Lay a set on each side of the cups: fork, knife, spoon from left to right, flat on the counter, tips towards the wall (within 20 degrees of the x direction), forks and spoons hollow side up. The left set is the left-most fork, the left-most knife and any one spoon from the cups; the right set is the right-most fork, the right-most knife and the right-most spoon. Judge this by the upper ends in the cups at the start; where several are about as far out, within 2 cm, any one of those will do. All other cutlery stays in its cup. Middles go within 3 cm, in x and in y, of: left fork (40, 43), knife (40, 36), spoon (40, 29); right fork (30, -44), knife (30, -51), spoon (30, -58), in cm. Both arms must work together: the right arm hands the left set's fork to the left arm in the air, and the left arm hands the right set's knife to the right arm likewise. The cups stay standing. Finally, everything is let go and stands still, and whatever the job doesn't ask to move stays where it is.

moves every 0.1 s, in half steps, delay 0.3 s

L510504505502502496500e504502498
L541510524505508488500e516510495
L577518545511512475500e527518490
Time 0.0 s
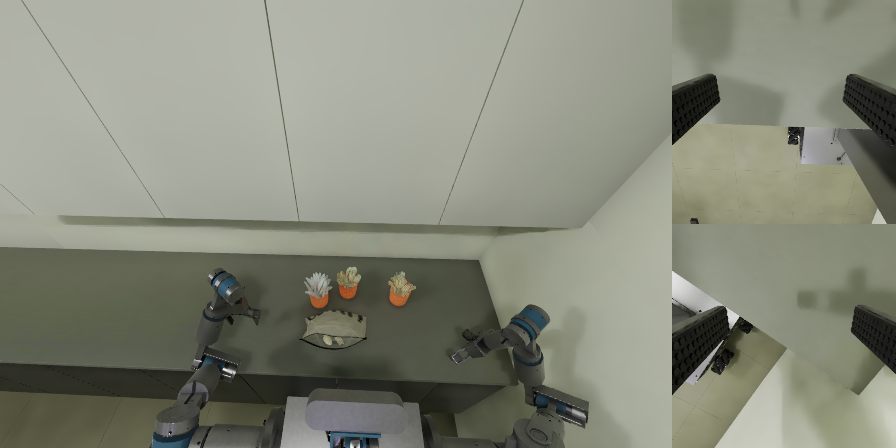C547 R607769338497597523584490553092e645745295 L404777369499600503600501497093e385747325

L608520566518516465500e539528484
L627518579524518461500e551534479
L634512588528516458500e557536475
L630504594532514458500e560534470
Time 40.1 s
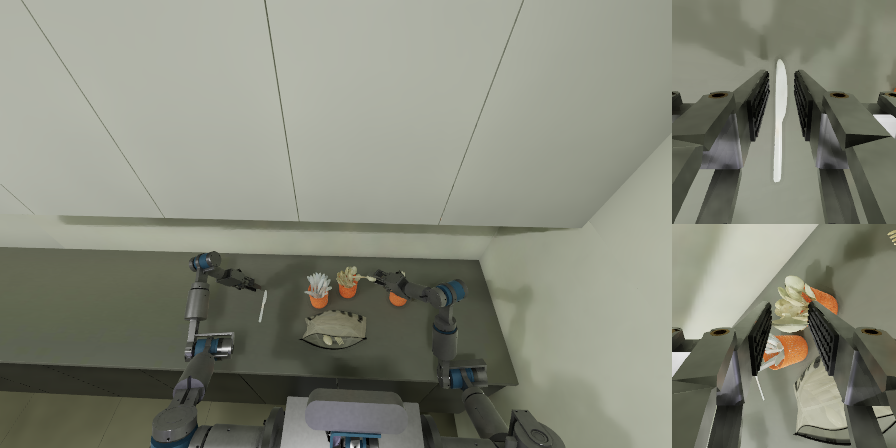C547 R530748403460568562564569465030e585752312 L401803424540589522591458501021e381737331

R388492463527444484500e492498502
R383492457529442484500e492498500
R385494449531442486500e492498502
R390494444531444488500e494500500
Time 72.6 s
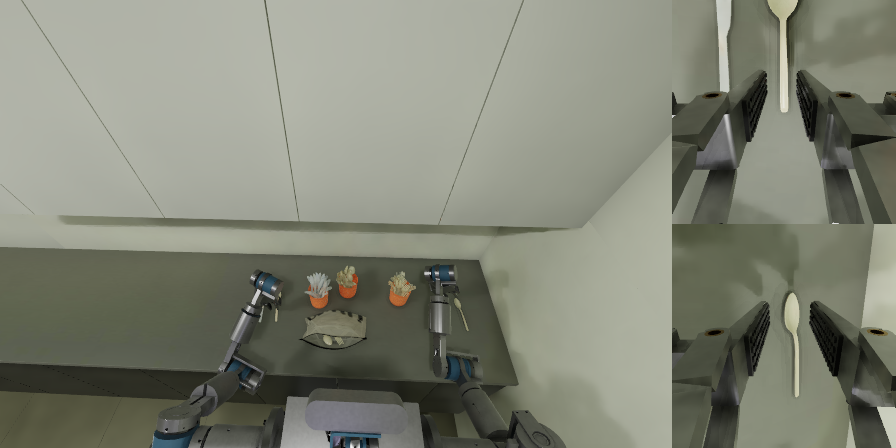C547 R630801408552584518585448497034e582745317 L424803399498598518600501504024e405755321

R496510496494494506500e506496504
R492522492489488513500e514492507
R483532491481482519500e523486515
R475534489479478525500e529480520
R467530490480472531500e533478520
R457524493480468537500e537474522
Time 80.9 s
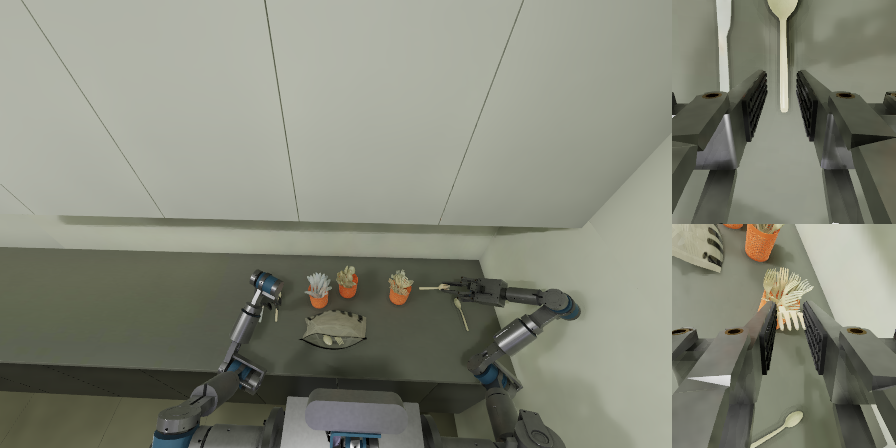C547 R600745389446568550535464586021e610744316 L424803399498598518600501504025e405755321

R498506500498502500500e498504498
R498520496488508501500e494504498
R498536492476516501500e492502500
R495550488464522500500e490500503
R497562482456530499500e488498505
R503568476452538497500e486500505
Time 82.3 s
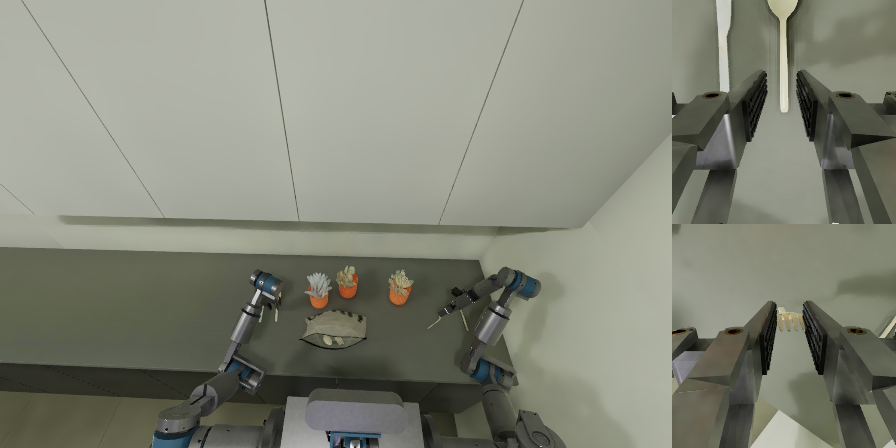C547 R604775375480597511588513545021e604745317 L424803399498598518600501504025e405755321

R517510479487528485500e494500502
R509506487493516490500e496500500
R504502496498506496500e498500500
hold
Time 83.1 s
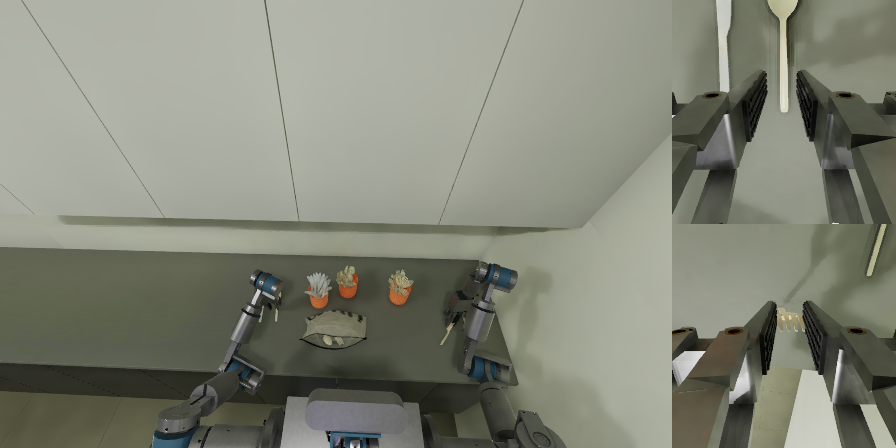C547 R610781367500600495600501508021e602745318 L424803399498598518600501504025e405755321

R500524496
R500524496
R500520498
R498520498
R497516510
R497510520
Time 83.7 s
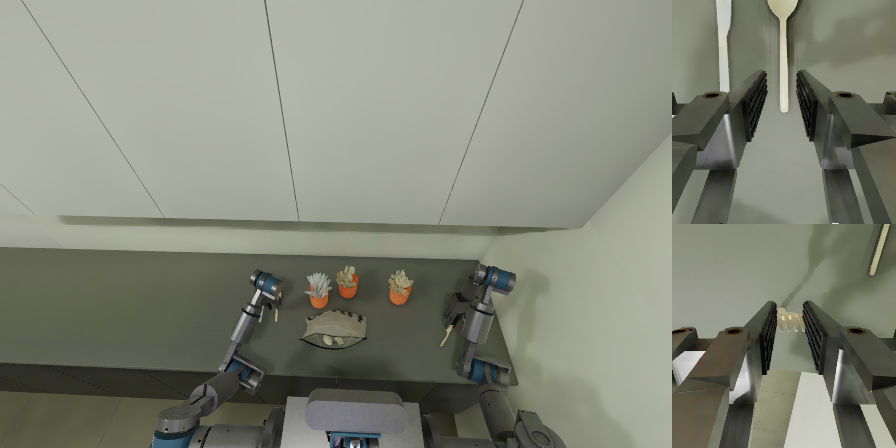C547 R610784366500600495600500509021e601747317 L424803399498598518600501504025e405755321

R500500500500500500500
R500500500500500500500
R498506506
R500504504
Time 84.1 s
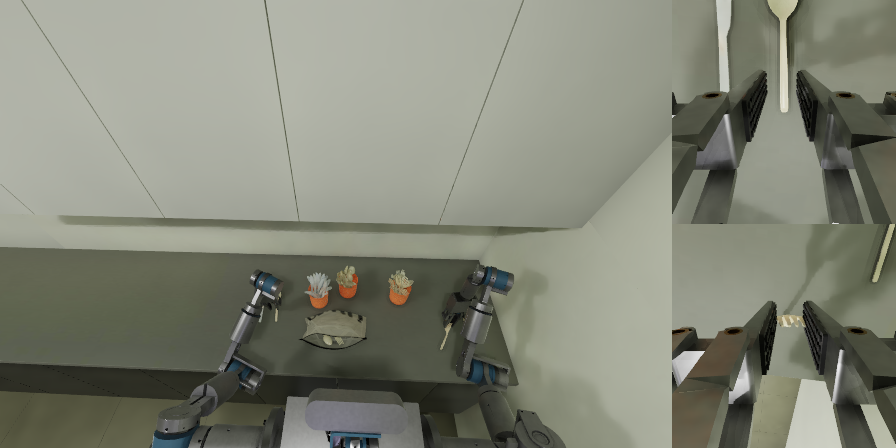C547 R610786368499600496600501509022e601747316 L424803399498598518600501504025e405755321

hold
hold
R499502510
R497504522
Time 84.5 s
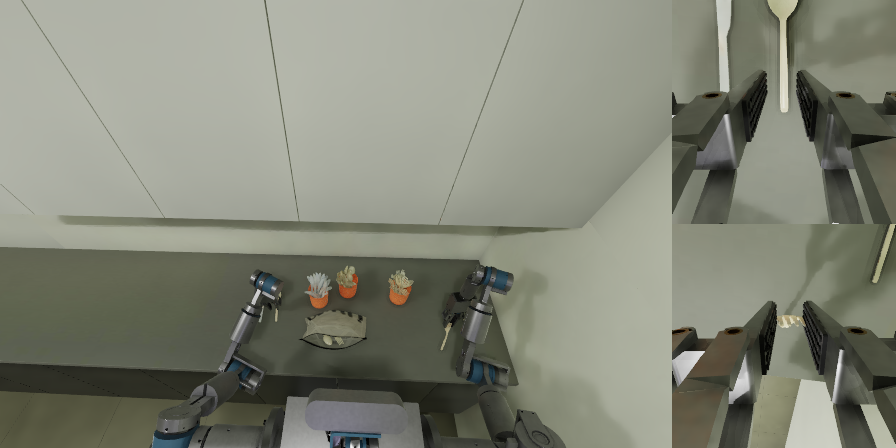C547 R610786368500600496600501509022e600747316 L424803399498598518600501504025e405755321

R496506528502498500500
R496506526
R497504524
R498504528502500500500
R498504528
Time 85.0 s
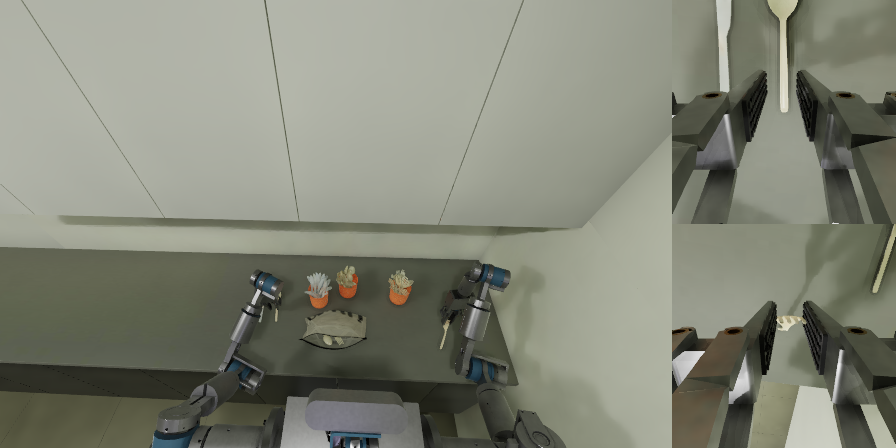C547 R609788372499600496600501509022e600746318 L424803399498598518600501504025e405755321

R497506524
R498506526502498500500
R498504528
R496504528
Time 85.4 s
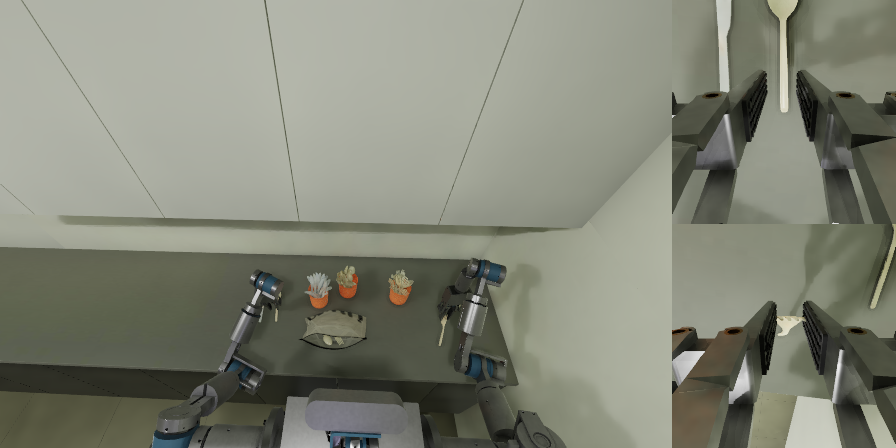C547 R609789378500600497600501509022e599743320 L424803399498598518600501504025e405755321

R495504524502498502500
R497508524
R499514524502500500500
R497514524
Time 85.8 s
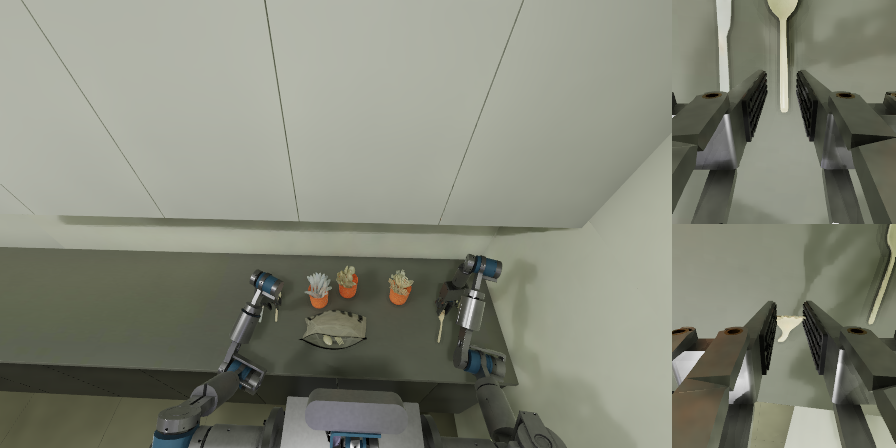C547 R608790383500600498599501510022e598741322 L424803399498598518600501504025e405755321

R497516524502500500500
R497514524
R497514524502500500500
R497512522
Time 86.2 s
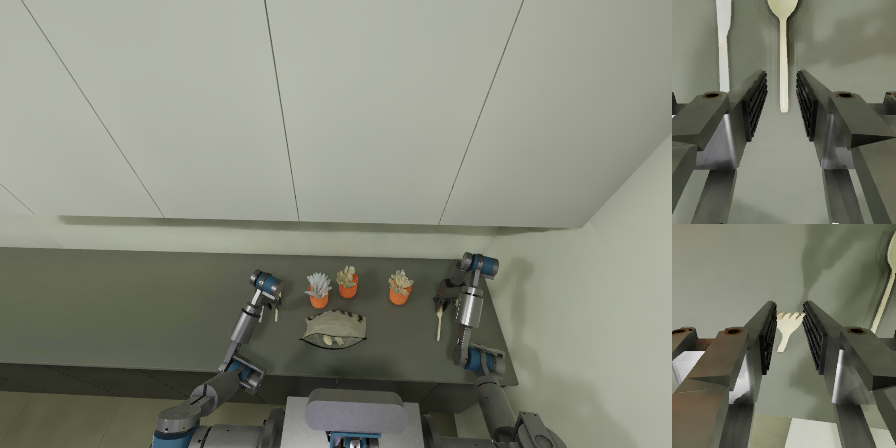C547 R608793388500600499599501511022e598739323 L424803399498598518600501504025e405755321

R497514520502500500500
R497518520
R497518520504500502500
R499518520
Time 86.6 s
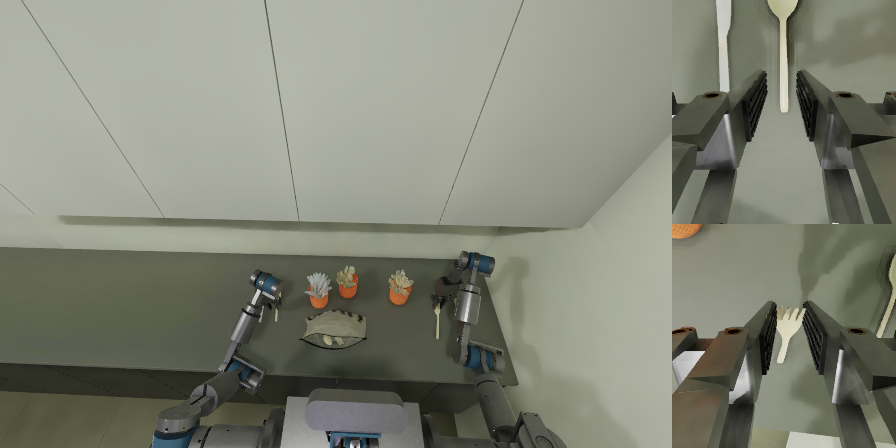C547 R607796393499600500599500511022e597738324 L424803399498598518600501504025e405755321

R499520520
R497520520e490494505
R499512514e488498501
R497514510504500500500
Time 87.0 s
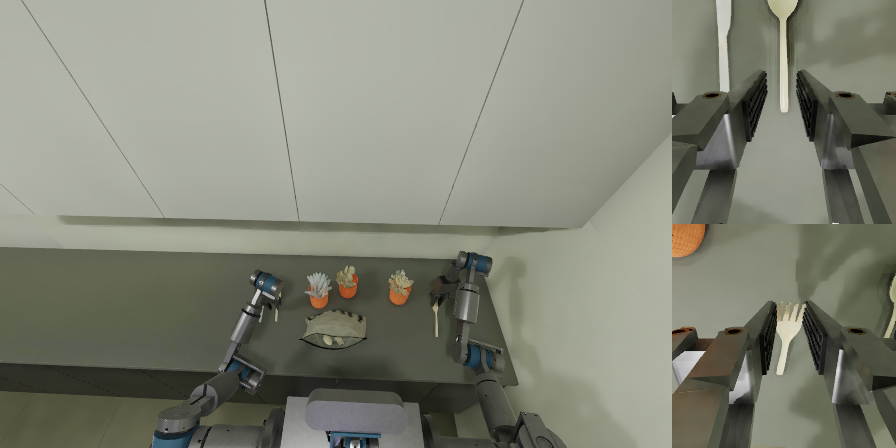C547 R607800398499600502599501511021e597737324 L424803399498598518600501504025e405755321

R499520512
R499524514
R497524516502500500500
R499524516
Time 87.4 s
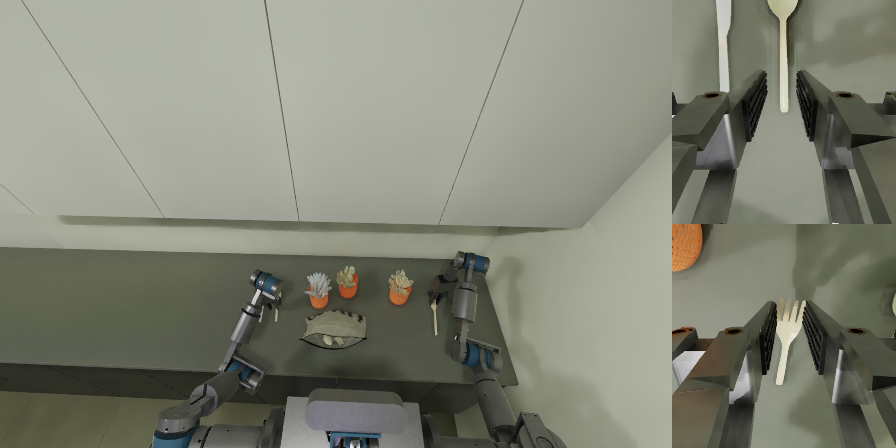C547 R607802401499600505599500510021e596736325 L424803399498598518600501504025e405755321

R499520512
R499520510502500502508
R499524510
R498528508504500500500
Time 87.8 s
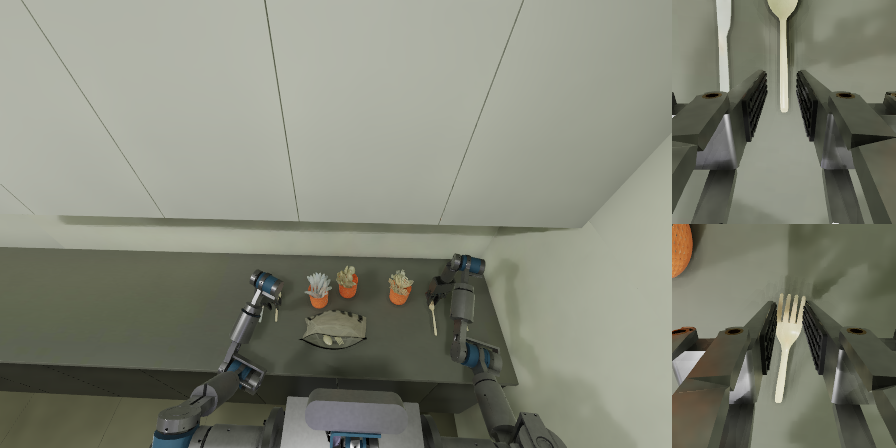C547 R606808404499600505599500511021e596736325 L424803399498598518600501504025e405755321

R500526508
R498526506
R498520506
R500510504502500500518
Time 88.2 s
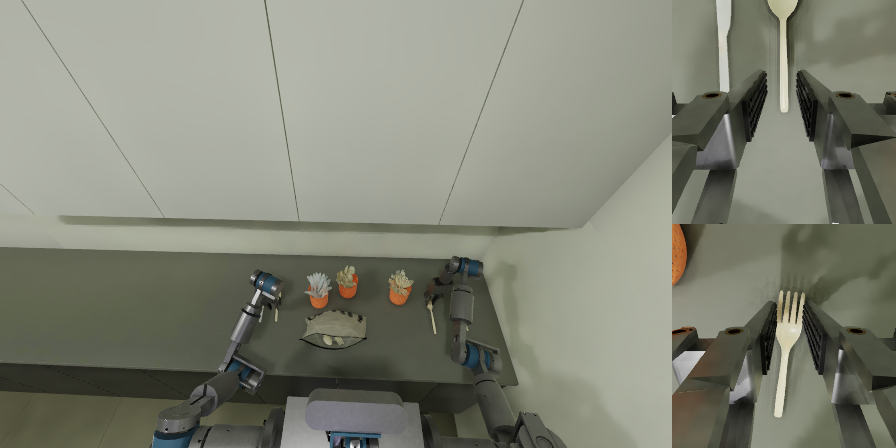C547 R606813406499600508599500511021e596737324 L424803399498598518600501504025e405755321

R500502500502500500518
R500500500500500500513
hold
hold
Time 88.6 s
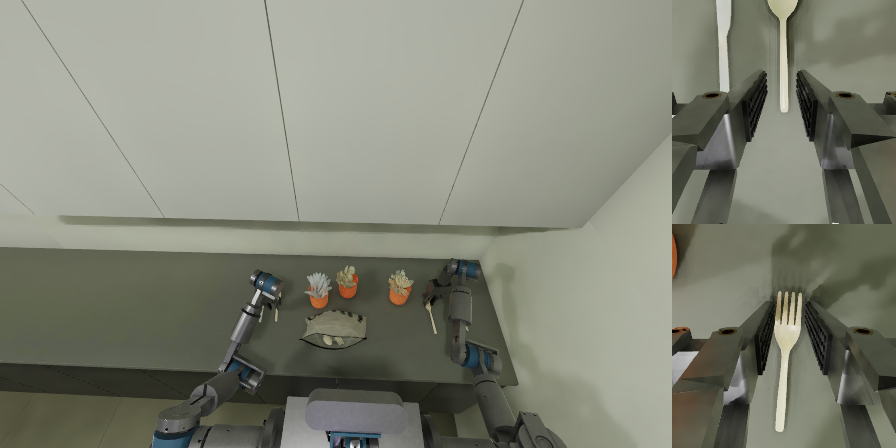C547 R605816407499600509599500510030e596737324 L424803399498598518600501504025e405755321

hold
hold
R500488498
R500476498
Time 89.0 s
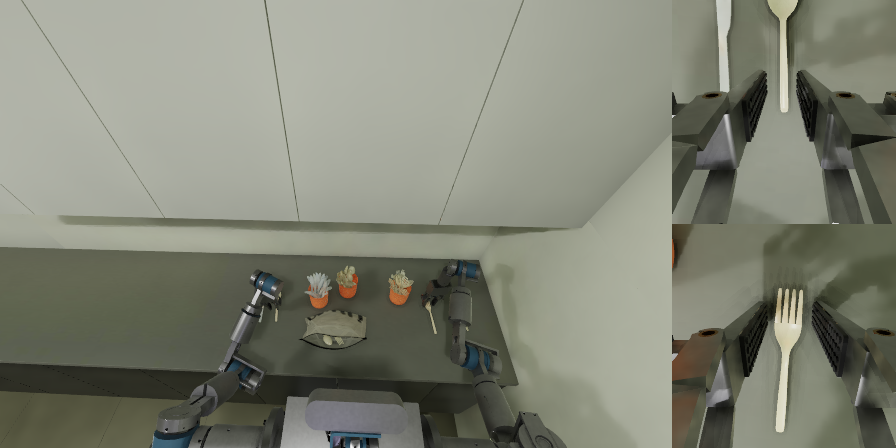C547 R605817407499600508599500511037e596738324 L424803399498598518600501504025e405755321

R500472498
R500472498
R500472500
R500470500
R502470498
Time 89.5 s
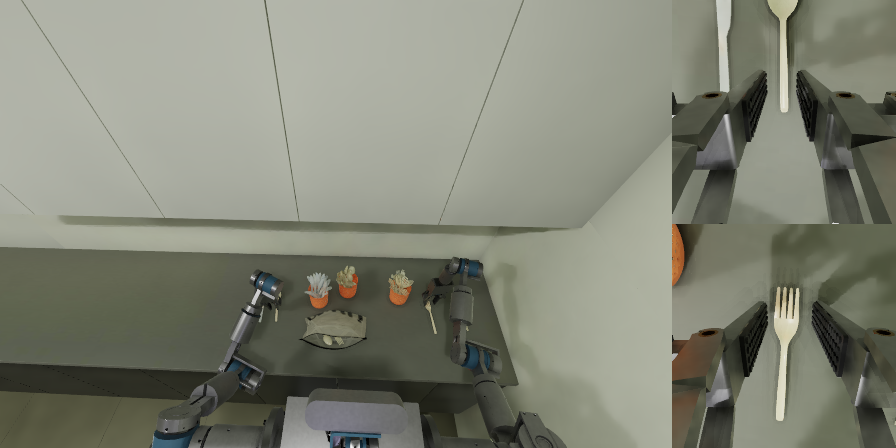C547 R606812406499600508600501510037e596737324 L424803399498598518600501504025e405755321

R502484498
R500496500
hold
hold
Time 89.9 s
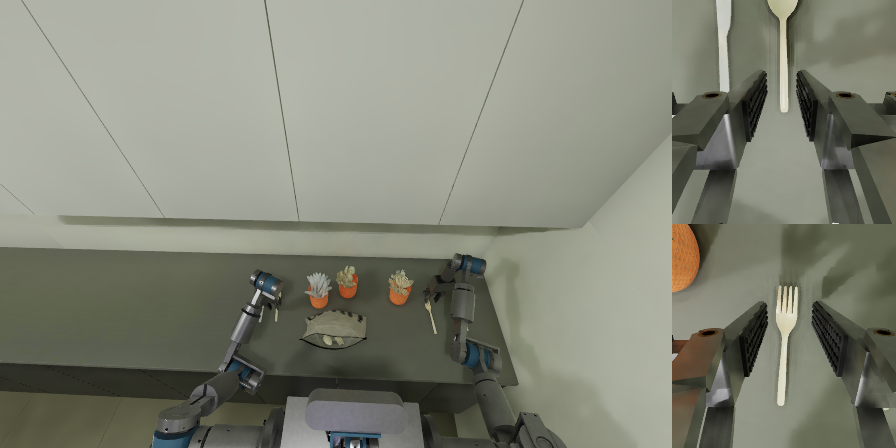C547 R606806406498600508600501510037e596736325 L424803399498598518600501504025e405755322

hold
L549450509504524500500e512478525
L641340512512574503500e540426572
L690264495519608511500e562384598
L639306480519588515500e553396575
L555416487511536509500e522452531
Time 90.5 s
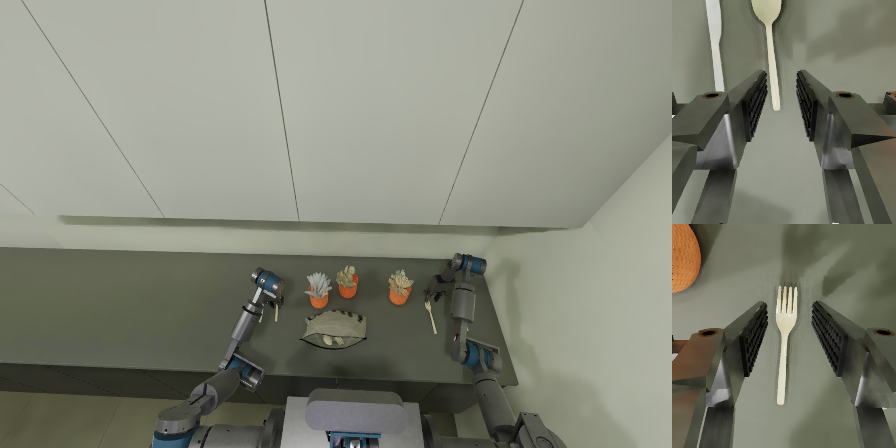C547 R606806406498600508600501510037e596736325 L432794400501598520599502488025e407751325

L510484497502506502500
hold
hold
hold
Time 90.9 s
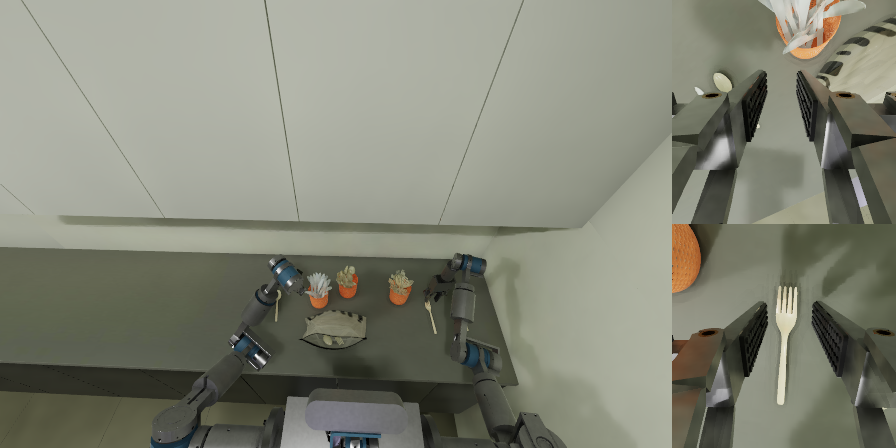C547 R606806406498600508600501510037e596736325 L456764398506596528582511444025e415735338

L508500504500506502500e500496502
L533500514504522506500e504488506
L562502524509542511500e509480511
L582506529511556515500e511472515
L594510532513564517500e513466517
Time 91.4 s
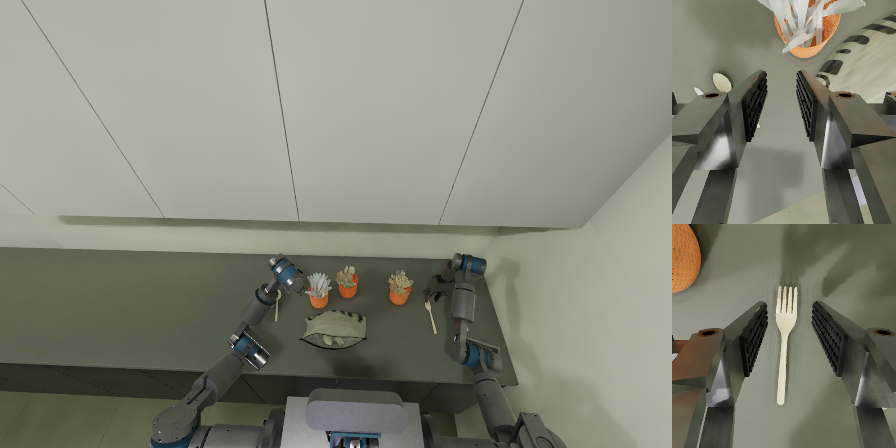C547 R606806406498600508600501510037e596736325 L457764399506596528579513440025e416734338

L594514530513566519500e515462517
L588518527513564521500e517462517
L572518524511554519500e515466513
L553516517509542515500e513474509
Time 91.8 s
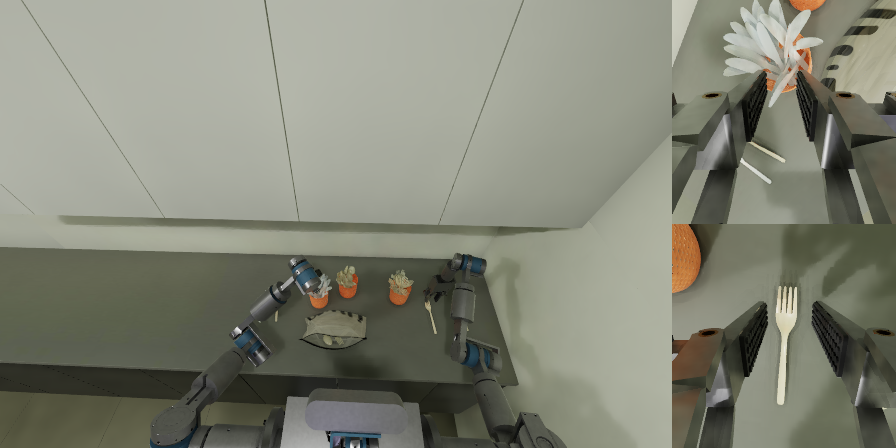C547 R606806406498600508600501510037e596736325 L474766405507594533544526414025e418729341

L531508510507524510500e506484506
L512502505502508502500e502494502
hold
hold
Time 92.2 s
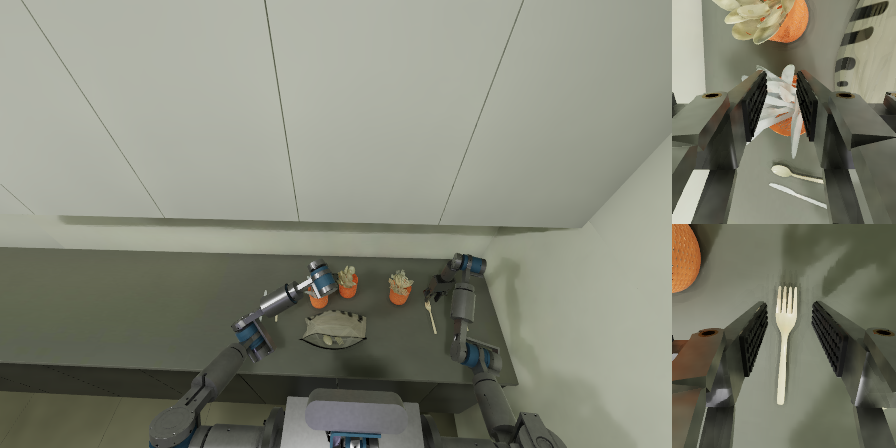C547 R606806406498600508600501510037e596736325 L488770410508593537507537407025e420723344

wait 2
L500508500
L500514500
L500514500
L500512502500500502500
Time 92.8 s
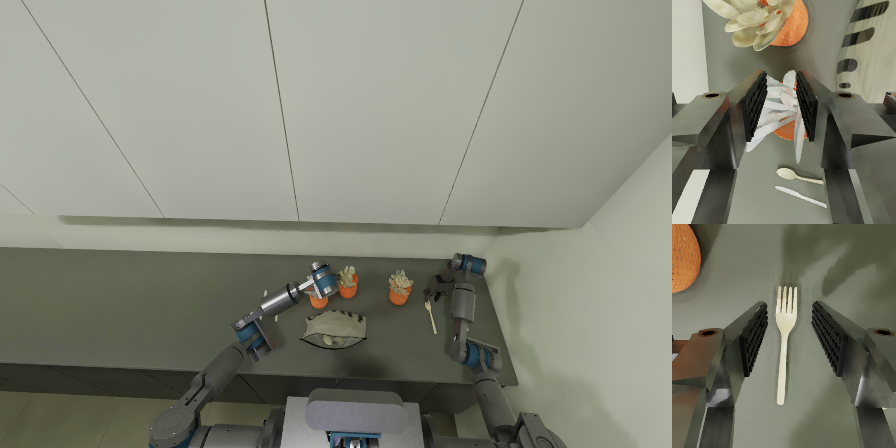C547 R606806406498600508600501510037e596736325 L489770410508592538504537407025e421722344

L500510502
L500508502
L500508500
L500508500
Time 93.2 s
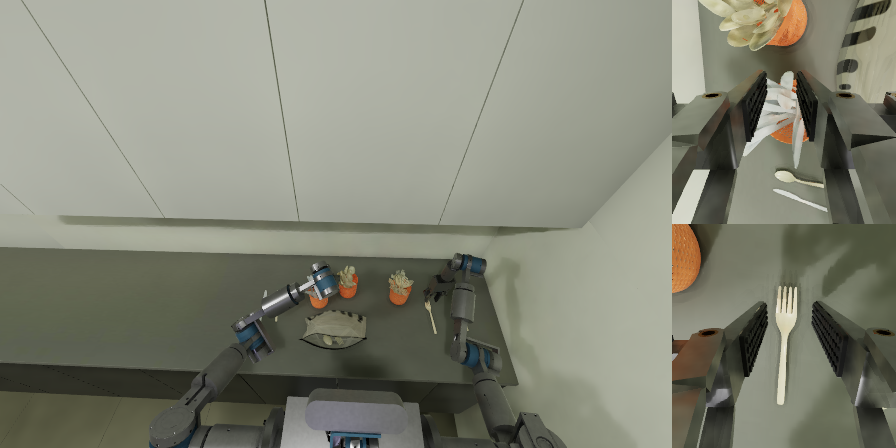C547 R606806406498600508600501510037e596736325 L489773410508592537505537407025e421723344

L500508500498502500500
L500506502
L500506502
L500506500
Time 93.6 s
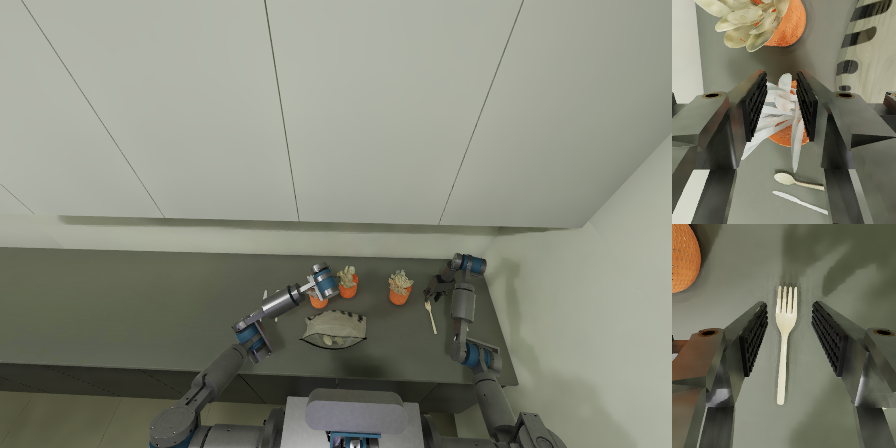C547 R606806406498600508600501510037e596736325 L489775410508593537504537407025e421724343

L500504500
L500504500
L500504500
L500504502
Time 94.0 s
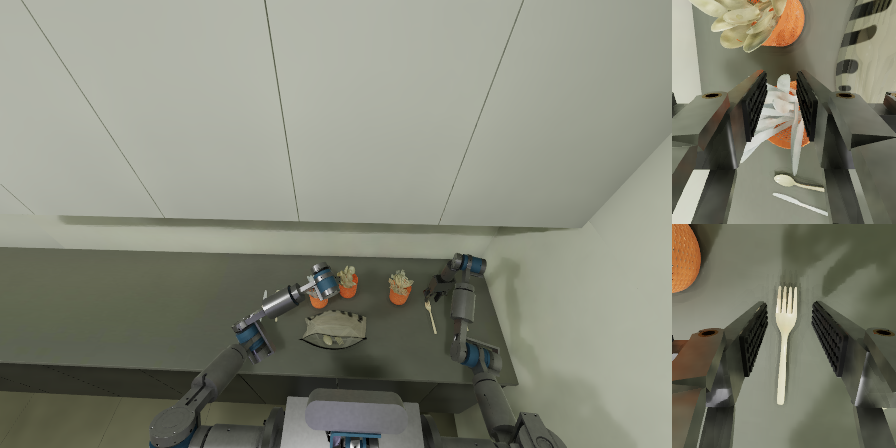C547 R606806406498600508600501510037e596736325 L489776410508593536503536407025e421724343

L500504502
L500504500
L500506500
L500506500
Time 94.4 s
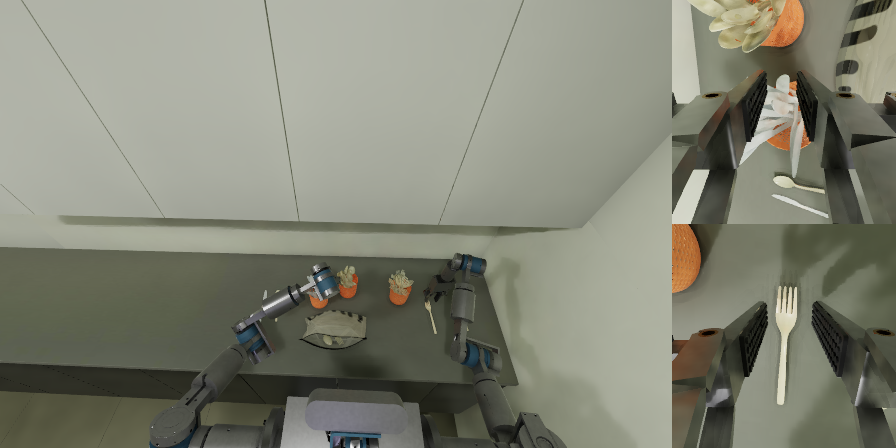C547 R606806406498600508600501510037e596736325 L489777410508593536504536407025e420724343

L500504500
hold
Le510504495
Le510504495
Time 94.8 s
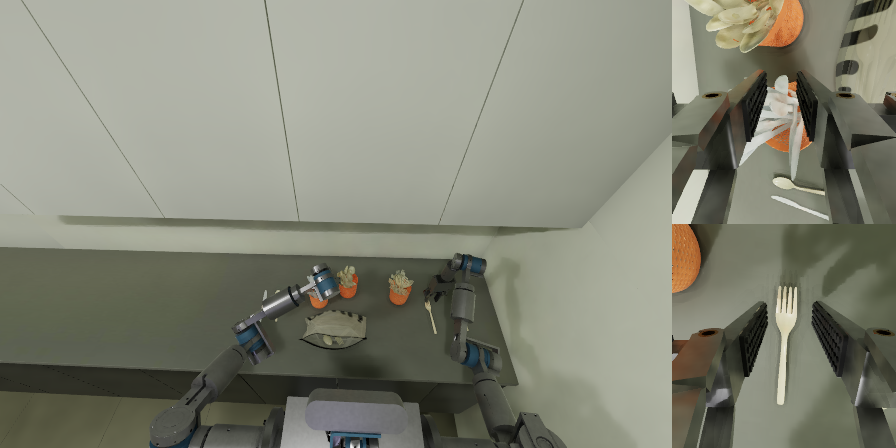C547 R606806406498600508600501510037e596736325 L489778410508593536503536407025e420725343

hold
hold
hold
L500512506500500502495
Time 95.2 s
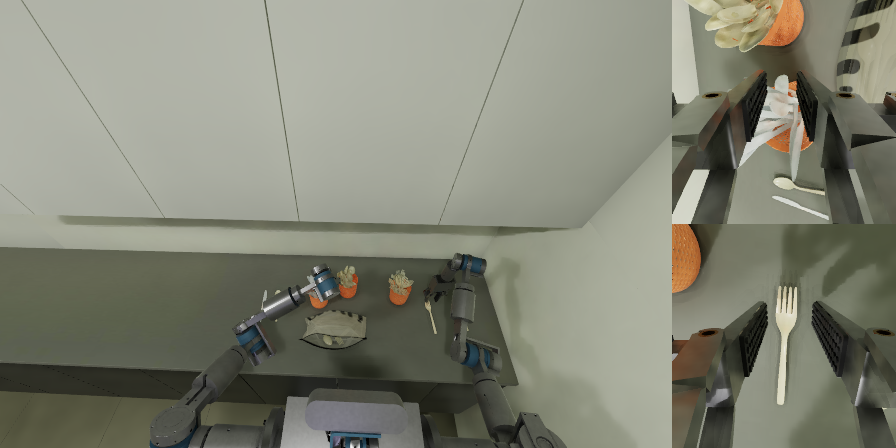C547 R606806406498600508600501510037e596736325 L489778411508593537503537407025e421726342

L499522512500500502495
L498516506
L500514506
L502520508
L502522508
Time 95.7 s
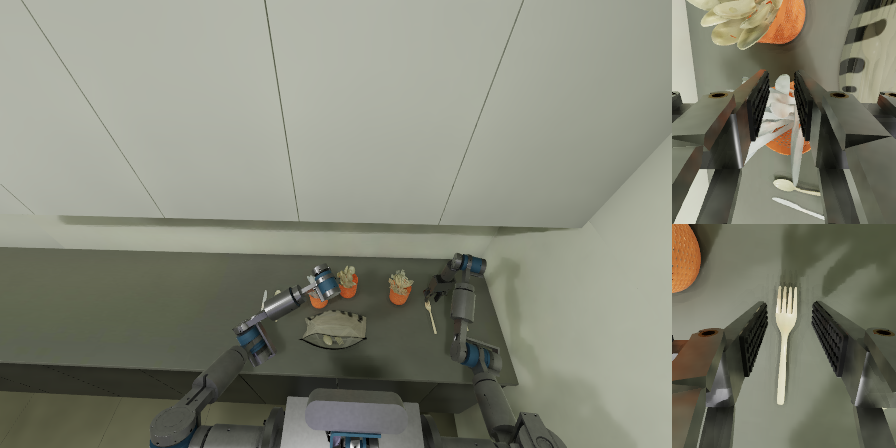C547 R606806406498600508600501510037e596736325 L489781412507593536503536407021e421726342

L500520508
L500510504500500500494
L500502500500500500494
L500500500500500500490
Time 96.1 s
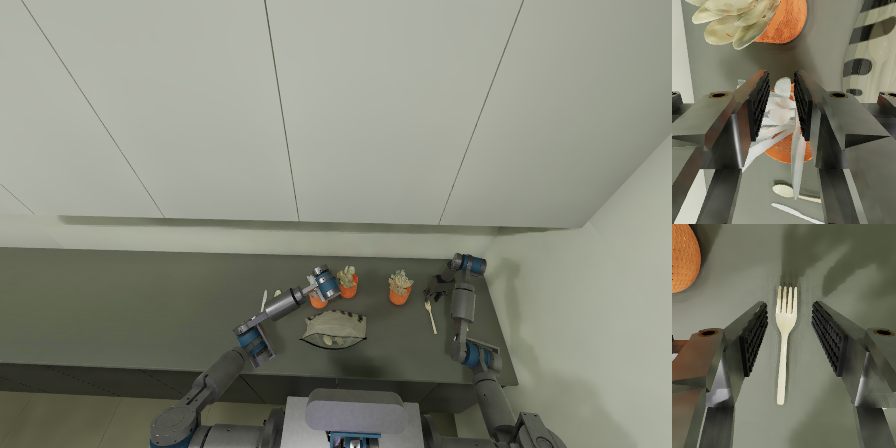C547 R606806406498600508600501510037e596736325 L489784413507593536503536407020e421727342

L500500500500500500492
L500500500500500500493
L500500500500500500494
L500500500500500500495
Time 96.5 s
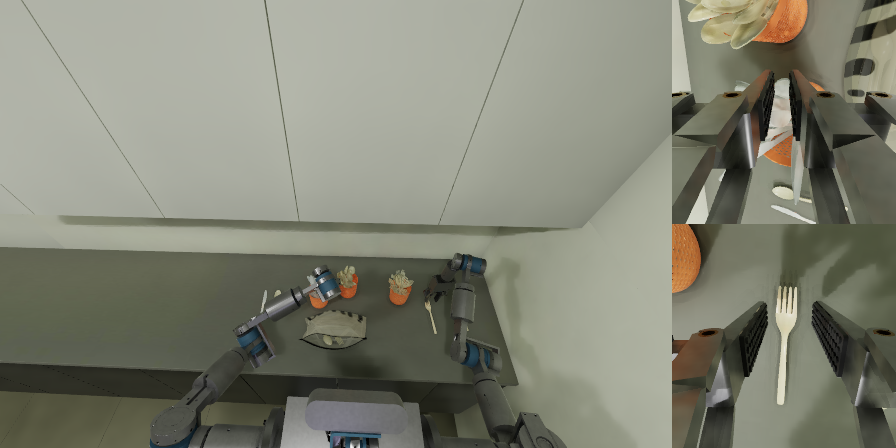C547 R606806406498600508600501510037e596736325 L489785414507593536503536407012e421727342

L500500500500500500504
L504490496502500498500
L508480492504500496500
L507476488506500496500
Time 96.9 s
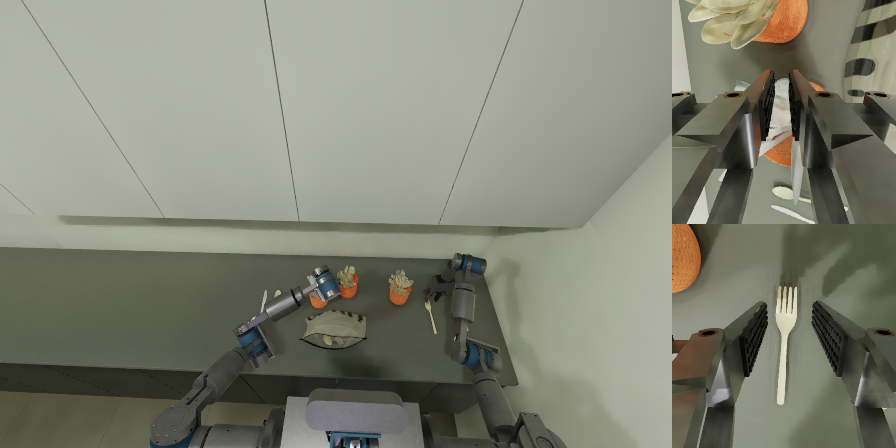C547 R606806406498600508600501510037e596736325 L489785414507593536503536407011e421728342

L507476488506500496500
L504488494
L504486494502500498500
L508478492504500496500
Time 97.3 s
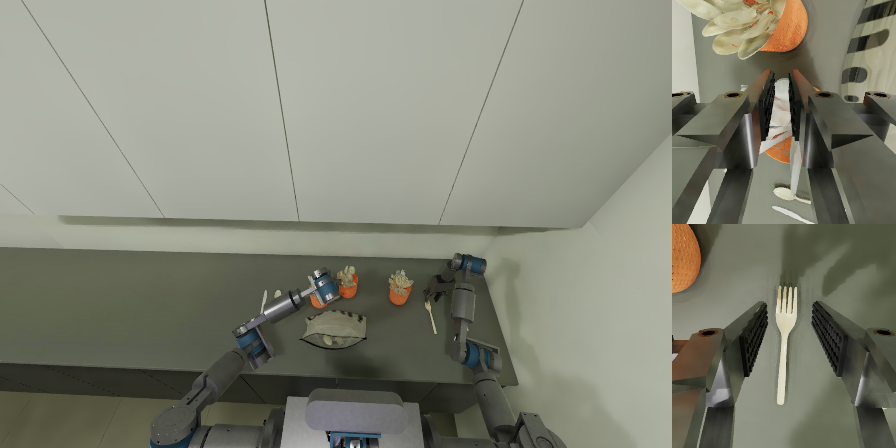C547 R606806406498600508600501510037e596736325 L491781412510591539504539408011e420729341

L507476490504500496500
L507478490504500496500e504514492
L504486494e506512492
L503488490504500498500
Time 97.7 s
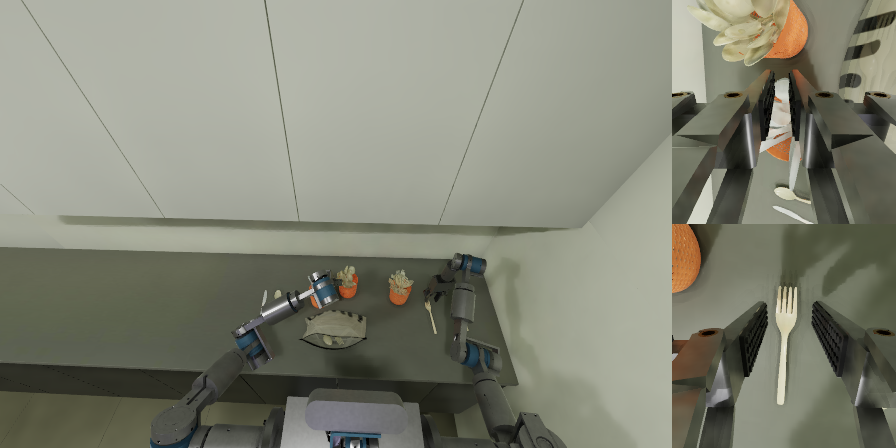C547 R606806406498600508600501510037e596736325 L492777410513590542505541409011e420730341

L503480488506500496500
L503478486504500496500
L503478486504500496500
L504486492
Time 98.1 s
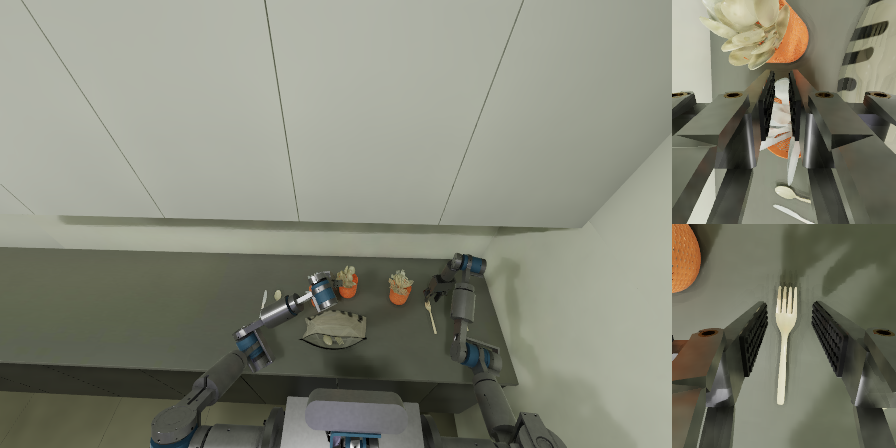C547 R606806406498600508600501510037e596736325 L493773408515588544506544410011e420732340

L501486490504500498500
L503480486506500496500
L503478486506500496500
L503478486504500496500
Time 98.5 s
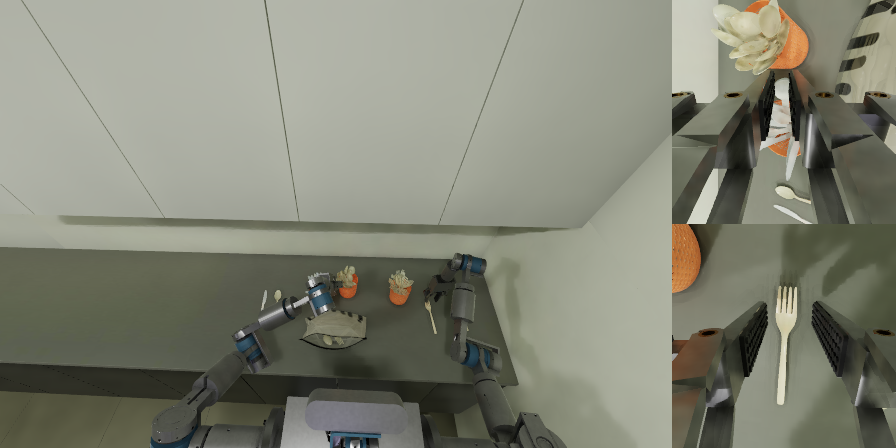C547 R606806406498600508600501510037e596736325 L494769405517587547507546412011e419733339

L504486492
L502486492502500498500
L501480488504500496500e508508494
L501476486e510508493
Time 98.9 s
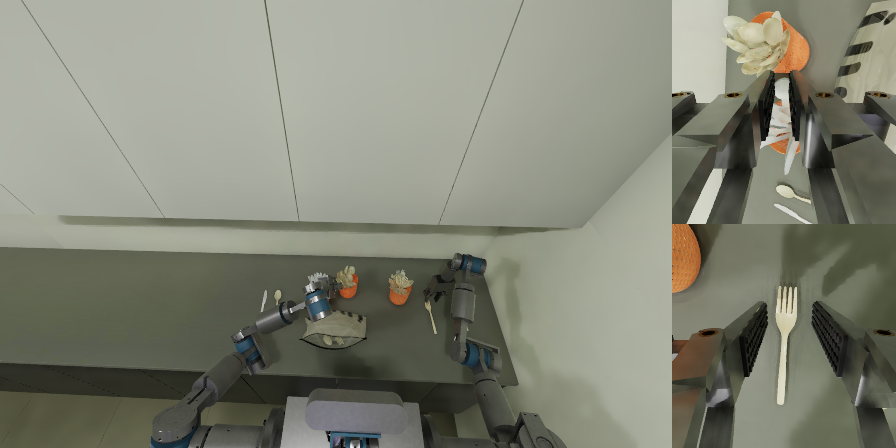C547 R606806406498600508600501510037e596736325 L495765403520585550509549413011e418734339

L503476484502500498500
L503476486502500498500
L503480488502500498500
L503478488504500498500
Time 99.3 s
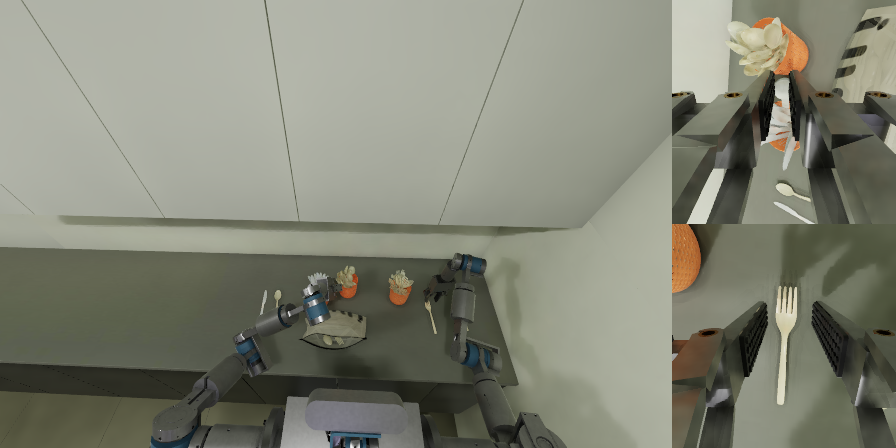C547 R606806406498600508600501510037e596736325 L495761400521583551509550414011e419735338

L501476486504500498500
L501476486502500496500
L503476486502500496500
L503476486504498498500
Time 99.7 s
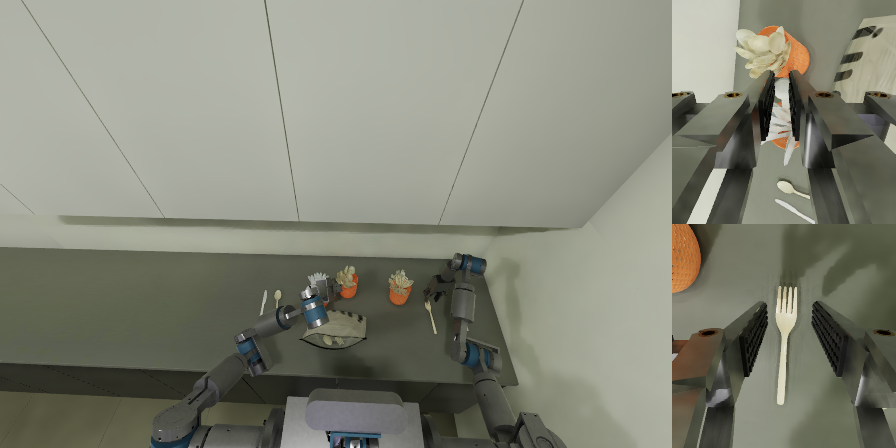C547 R606806406498600508600501510037e596736325 L496756397523582553510552415011e420735338

L503480488
L503480488502500498500
L501476488502500496500
L501474486504500496500
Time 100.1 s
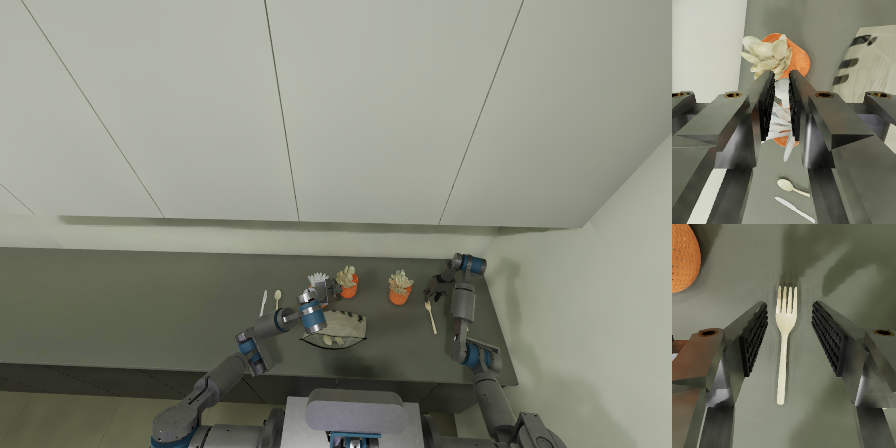C547 R606806406498600508600501510037e596736325 L496751394524580554512553416011e421734338

L503476486
L503476486502500498500
L503478488502500498500
L502490494
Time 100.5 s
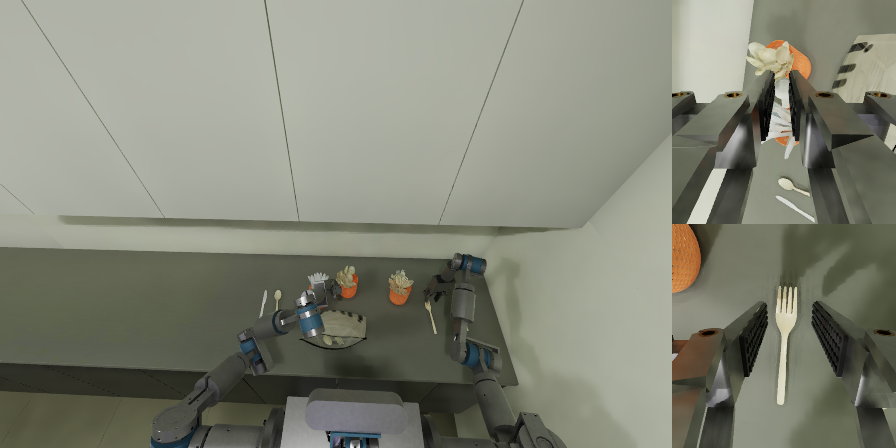C547 R606806406498600508600501510037e596736325 L497746392526579556513555417011e423733339

Le492496504
Le492496504
hold
hold
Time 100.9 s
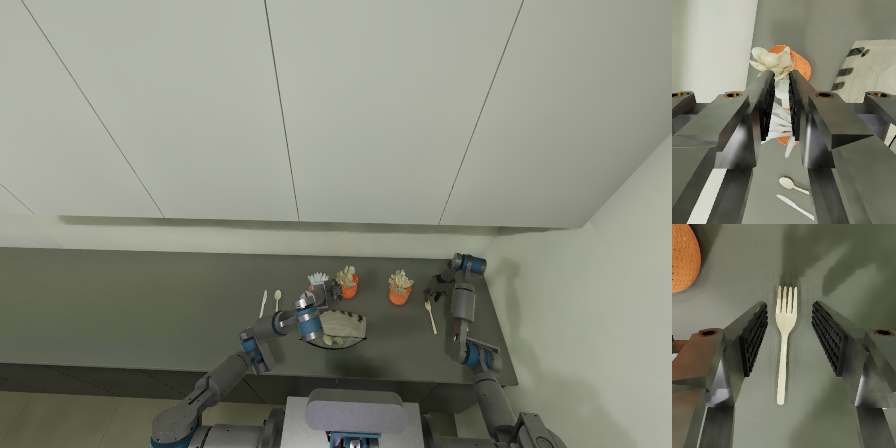C547 R606806406498600508600501510037e596736325 L497743390527578557514555418011e424732339

hold
L502500502500500498500e496502500
L506498504495494490500e498504498
L514498505489486479500e500508496
L522496507482480469500e498512494
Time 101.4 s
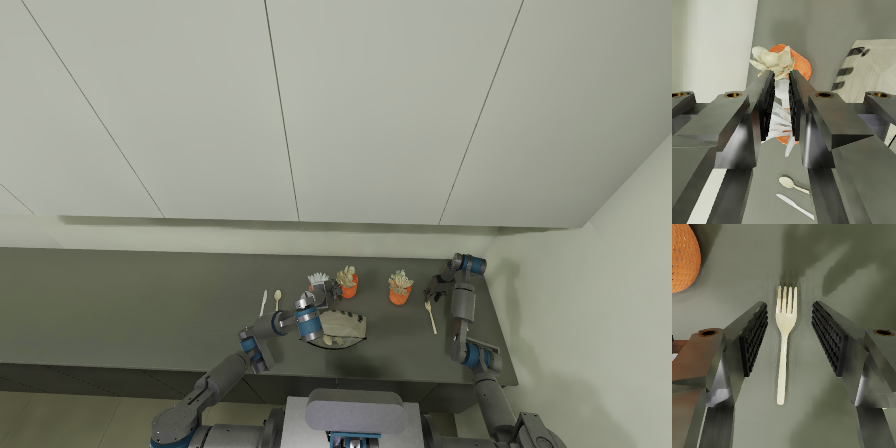C547 R606806406498600508600501510037e596736325 L497743390527578557514555418011e424731339

L527494510476476461500e500514492
L529490514471472456500e499518488
L531486518467466448500e499520486
L531482522463462444500e499522486
